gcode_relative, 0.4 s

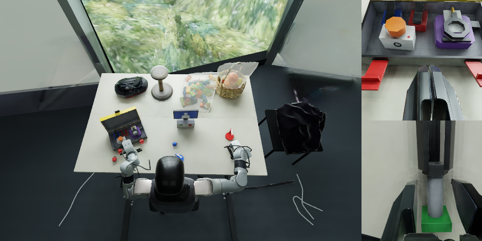R 229 -369 19, 23 9 -97, 31 -95 -1, 34. L 283 283 74, 75 34 -57, 41 -91 0, 0. Camera -144 -41 1193, 47 1 -88, 1 -100 0

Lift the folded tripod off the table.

T1 G91 G1 X-1.4 Y-0.4 Z0.3 A0.0 B0.0 C0.0 S32.8
